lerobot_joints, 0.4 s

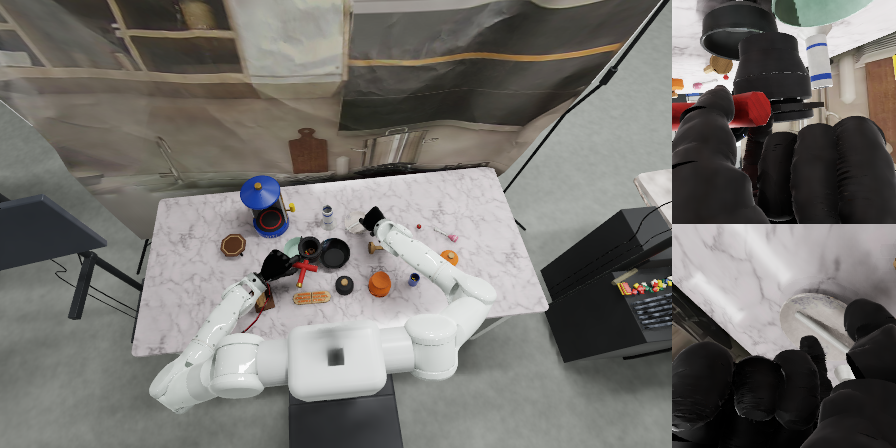R joints -51 -45 29 -87 -63 1 21, 544 -182 88, 1 9 -100, -98 -22 -3, 32, tips -1 -139 200, -9 -168 189, -12 -132 120, 20 -127 119, 24 -145 107. L joints 98 -38 -65 -103 64 -19 28, 386 116 154, 4 -76 -65, 86 -31 41, 20, tips -10 141 207, -5 165 191, -15 134 118, 3 130 109, 11 131 104. Camera -125 -11 1367, 48 -2 -88, -9 -100 -3
{"right_j1.pos": -51.3, "right_j2.pos": -44.7, "right_j3.pos": 29.0, "right_j4.pos": -87.2, "right_j5.pos": -62.7, "right_j6.pos": 0.9, "right_j7.pos": 20.8, "right_grip.pos": 32, "right_thumb_x.pos": -1.4, "right_thumb_y.pos": -138.9, "right_thumb_z.pos": 200.5, "right_index_x.pos": -8.6, "right_index_y.pos": -168.3, "right_index_z.pos": 189.3, "right_middle_x.pos": -11.7, "right_middle_y.pos": -132.1, "right_middle_z.pos": 120.1, "right_ring_x.pos": 20.0, "right_ring_y.pos": -127.0, "right_ring_z.pos": 119.2, "right_little_x.pos": 24.1, "right_little_y.pos": -144.7, "right_little_z.pos": 107.2, "left_j1.pos": 98.5, "left_j2.pos": -37.9, "left_j3.pos": -64.9, "left_j4.pos": -102.7, "left_j5.pos": 63.6, "left_j6.pos": -18.5, "left_j7.pos": 27.6, "left_grip.pos": 21, "left_thumb_x.pos": -9.8, "left_thumb_y.pos": 141.1, "left_thumb_z.pos": 207.4, "left_index_x.pos": -4.5, "left_index_y.pos": 164.5, "left_index_z.pos": 191.4, "left_middle_x.pos": -14.8, "left_middle_y.pos": 134.1, "left_middle_z.pos": 117.7, "left_ring_x.pos": 3.3, "left_ring_y.pos": 130.1, "left_ring_z.pos": 109.5, "left_little_x.pos": 11.0, "left_little_y.pos": 131.3, "left_little_z.pos": 104.2}

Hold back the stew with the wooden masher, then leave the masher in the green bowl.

{"right_j1.pos": -66.4, "right_j2.pos": -32.3, "right_j3.pos": 39.1, "right_j4.pos": -81.2, "right_j5.pos": -38.6, "right_j6.pos": -8.8, "right_j7.pos": -4.4, "right_grip.pos": 45, "right_thumb_x.pos": -5.7, "right_thumb_y.pos": -134.7, "right_thumb_z.pos": 202.4, "right_index_x.pos": -11.1, "right_index_y.pos": -173.0, "right_index_z.pos": 191.5, "right_middle_x.pos": -11.7, "right_middle_y.pos": -132.1, "right_middle_z.pos": 120.1, "right_ring_x.pos": 20.0, "right_ring_y.pos": -127.0, "right_ring_z.pos": 119.2, "right_little_x.pos": 24.1, "right_little_y.pos": -144.7, "right_little_z.pos": 107.2, "left_j1.pos": 98.5, "left_j2.pos": -37.9, "left_j3.pos": -64.9, "left_j4.pos": -102.7, "left_j5.pos": 63.6, "left_j6.pos": -18.5, "left_j7.pos": 27.6, "left_grip.pos": 0, "left_thumb_x.pos": -10.2, "left_thumb_y.pos": 141.3, "left_thumb_z.pos": 207.4, "left_index_x.pos": -4.9, "left_index_y.pos": 165.2, "left_index_z.pos": 191.8, "left_middle_x.pos": -14.8, "left_middle_y.pos": 134.1, "left_middle_z.pos": 117.7, "left_ring_x.pos": 3.3, "left_ring_y.pos": 130.1, "left_ring_z.pos": 109.5, "left_little_x.pos": 11.0, "left_little_y.pos": 131.3, "left_little_z.pos": 104.2}
